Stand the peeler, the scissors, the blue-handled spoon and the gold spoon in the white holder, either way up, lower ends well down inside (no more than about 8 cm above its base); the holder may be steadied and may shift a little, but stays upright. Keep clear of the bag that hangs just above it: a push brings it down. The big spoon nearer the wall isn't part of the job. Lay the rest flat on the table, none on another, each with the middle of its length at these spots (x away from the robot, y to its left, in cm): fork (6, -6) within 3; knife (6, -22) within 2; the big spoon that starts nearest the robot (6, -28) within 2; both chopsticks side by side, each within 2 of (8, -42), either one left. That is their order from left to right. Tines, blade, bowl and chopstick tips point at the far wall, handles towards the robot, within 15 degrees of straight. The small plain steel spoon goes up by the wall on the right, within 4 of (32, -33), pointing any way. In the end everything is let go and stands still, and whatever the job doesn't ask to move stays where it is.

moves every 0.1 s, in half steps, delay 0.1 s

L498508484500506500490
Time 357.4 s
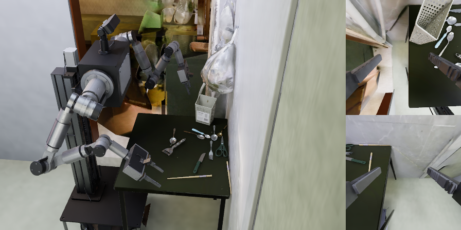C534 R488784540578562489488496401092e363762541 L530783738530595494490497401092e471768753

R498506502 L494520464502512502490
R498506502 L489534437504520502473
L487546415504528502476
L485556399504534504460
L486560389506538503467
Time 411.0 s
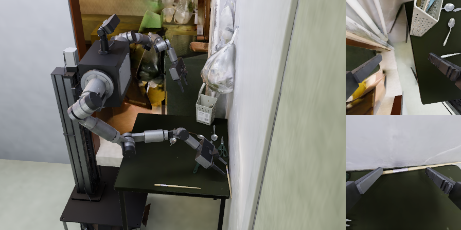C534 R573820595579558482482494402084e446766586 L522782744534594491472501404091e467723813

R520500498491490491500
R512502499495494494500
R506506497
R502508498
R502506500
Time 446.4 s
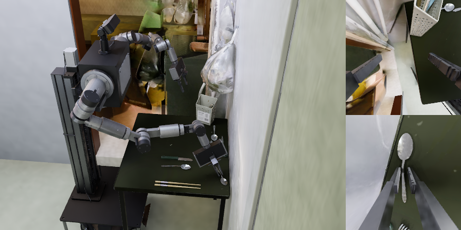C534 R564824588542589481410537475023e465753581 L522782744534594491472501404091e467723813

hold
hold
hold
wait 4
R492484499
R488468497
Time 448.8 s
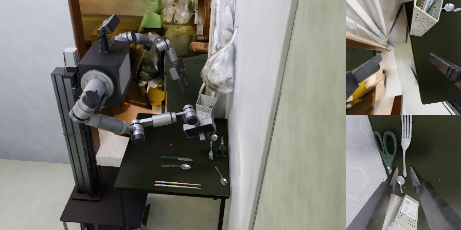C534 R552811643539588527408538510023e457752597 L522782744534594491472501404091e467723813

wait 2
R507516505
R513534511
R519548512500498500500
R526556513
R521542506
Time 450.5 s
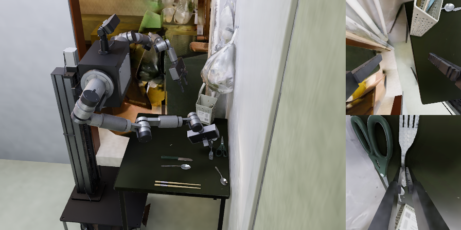C534 R558825646539588528408538509008e464747595 L522782744534594491472501404091e467723813

R496482500
R494464501
R488460501
R480462504
R486480504
R496496500
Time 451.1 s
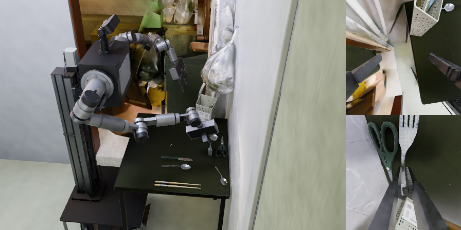C534 R556816646540588528408538511008e460749596 L522782744534594491472501404091e467723813

hold
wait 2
R489500507500488500493
R479500512498478500493
R462500518498466502493
R448500524500452502493
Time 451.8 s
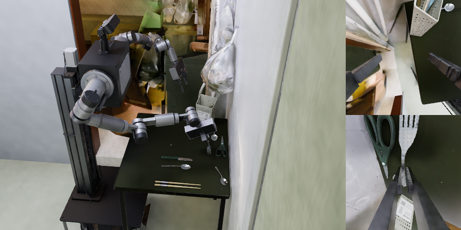C534 R550816649534588533408538493008e459750596 L522782744534594491472501404091e467723813

R437502527500442502493
R427500530500434502493
R423498529502432502493
R422498525504432500493
R422496523506432499493
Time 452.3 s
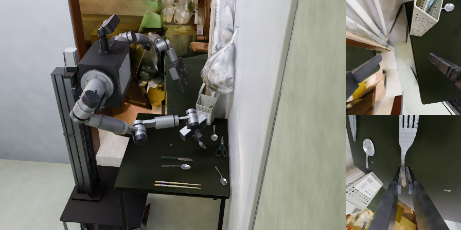C534 R530816657508588547430539440008e460751594 L522782744534594491472501404091e467723813

R420496521506432499493
R423494517508432497493
R423496513508434499493
R436504507508446499493
R448508506506454499493
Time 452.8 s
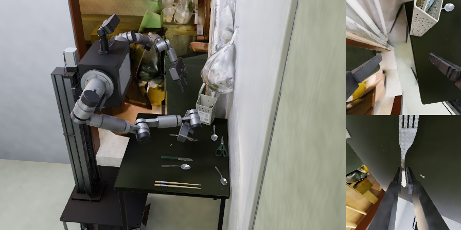C534 R510816661479585549480545413008e463748593 L522782744534594491472501404091e467723813

R466526504502472500493
R486540502502488500493
R494536501502494500493
R500522502
R500510500500500500516
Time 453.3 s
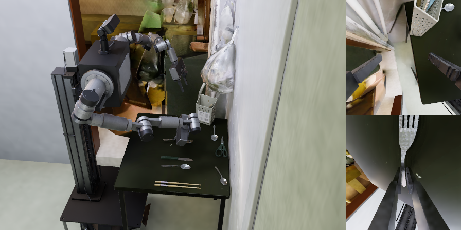C534 R505824662472584546493546412008e466745593 L522782744534594491472501404091e467723813

R500502500500500500516
R500500500500500500510
hold
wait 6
R499482492
R498464482
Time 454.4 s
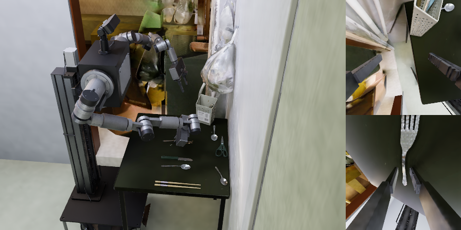C534 R505822661472584547493547412023e466746592 L522782744534594491472501404091e467723813

R513462470501496492500
R528464461502492482500
R561482453504486463505
R591500448504478447505
R608504442503474437505
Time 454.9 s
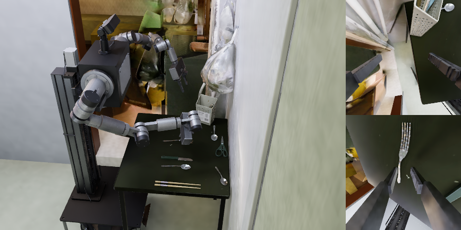C534 R518815650490588546517547414028e461753588 L522782744534594491472501404091e467723813

R618504441500472432500
R622498440498472430500
R622492440498472430500
R609488446495476436500
R597486451494480442500
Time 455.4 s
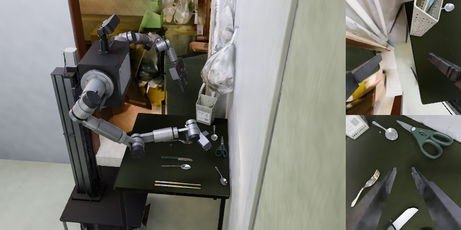C534 R551813634535580549563518425031e457761577 L522782744534594491472501404091e467723813

R570488464495486456500
R545492475497492472500
R521496490499494488500
R506500495
hold
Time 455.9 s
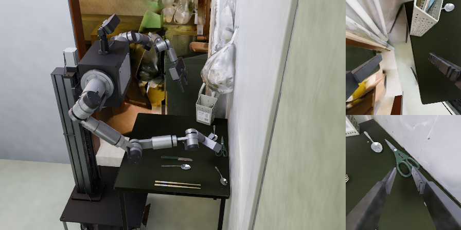C534 R562811629549571550572500430031e456763572 L522782744534594491472501404091e467723813

hold
hold
hold
R507512507500500498469
R513524513500500498469
R518534516500500500480
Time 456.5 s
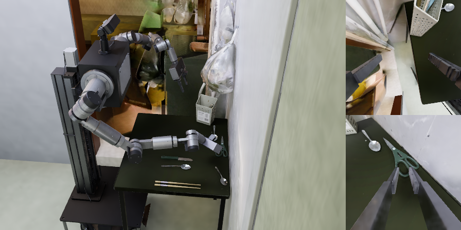C534 R563814629550571550571499430007e457762572 L522782744534594491472501404091e467723813

R523540524498500500493
R516532518
R509522511
R507518507
R505516506
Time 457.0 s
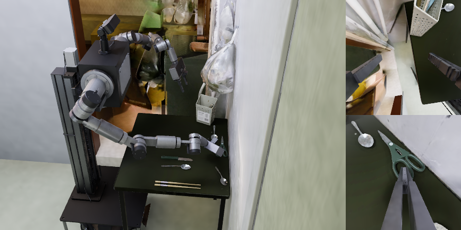C534 R567823633549572549572498430000e460760575 L522782744534594491472501404091e467723813

R483510506
R460502506
R456504505
R458504503
R482488500500500500514
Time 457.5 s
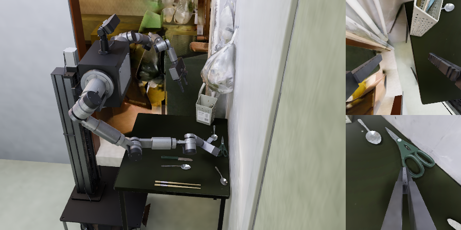C534 R559823635550571550572499430000e455764575 L522782744534594491472501404091e467723813

R506474499500500500508
R515460486504506498540
R515452474509512493540
R511462475507510493540
R506474479506508495540
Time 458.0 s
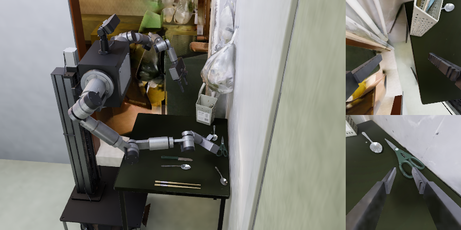C534 R562813631555567549567499426045e451766574 L522782744534594491472501404091e467723813

R503486490504506498540
R500498498502502500534
R500500500500500500521
R500500500500500500508
hold
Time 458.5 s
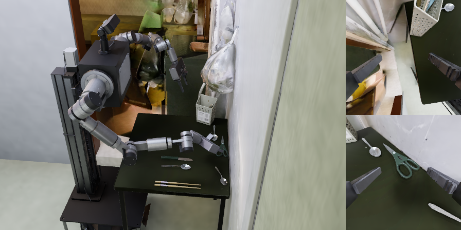C534 R562811630557566549566500425092e451766574 L522782744534594491472501404091e467723813

hold
R511510505496500502500
R521520510493502507500
R534528518489504509500
R545538525487502511500
R536536520491502509500
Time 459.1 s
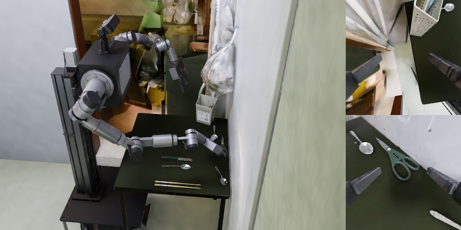C534 R569819633552574543564499423092e458760576 L522782744534594491472501404091e467723813

R524534513493502507500
R511530507
R504516502
R500508500
hold
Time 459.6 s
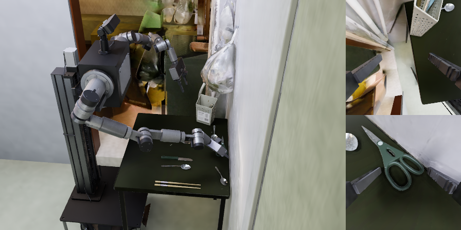C534 R572825634550577540563498423092e467751579 L522782744534594491472501404091e467723813

R500500502502500500460
R500502502502500500460
R500500502500500500460
R500500500500500500460
R500500500500500500460
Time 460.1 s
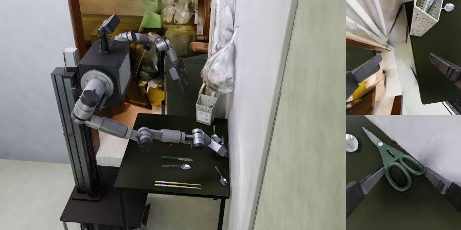C534 R572825634551576540563499423077e467752579 L522782744534594491472501404091e467723813

R500500500500500500460
R496482502
R494462505
R491460507
R485462510
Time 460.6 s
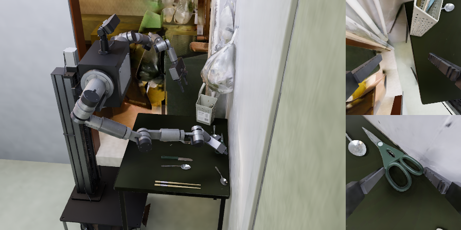C534 R571819636551576540563499423077e465753580 L522782744534594491472501404091e467723813

R489480505
R498496500
hold
hold
hold
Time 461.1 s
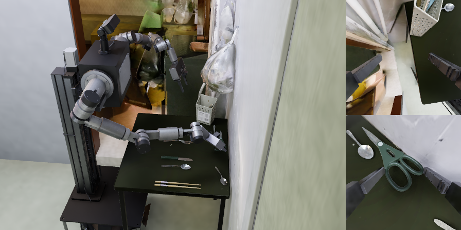C534 R569817636550576540564499423077e464755580 L522782744534594491472501404091e467723813

hold
R493496507507504505490
R488490515513510513490
R481480526527518523490
R474472537536526530490
R467464544540530538490
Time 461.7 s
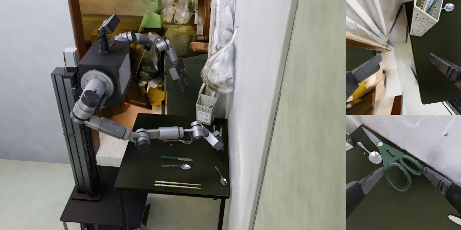C534 R565813641544576548550523417077e464754581 L522782744534594491472501404091e467723813

R461460551545532543490
R463456550547532547490
R464450552546532547490
R461448551544532549490
R462448553544530549490
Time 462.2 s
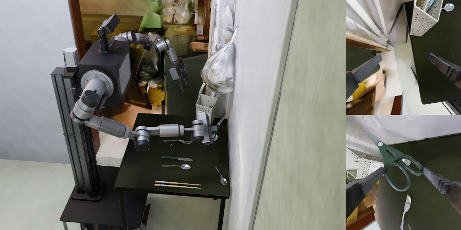C534 R555800655529567568501571430077e464752585 L522782744534594491472501404091e467723813

R463446550544528551490
R463442550544526553490
R465438548544524553490
R463438548542524554490
R465436548542522556490
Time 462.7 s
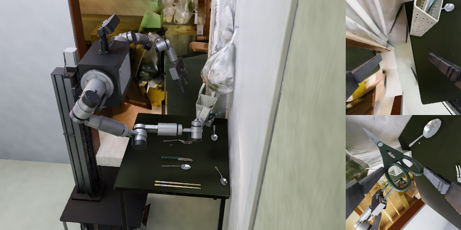C534 R545784668520546586446579470077e460752590 L522782744534594491472501404091e467723813

R465434548542518556490
R467432544543516558490
R467432544543516558490
R468432542543514558490
R468432540543510560490
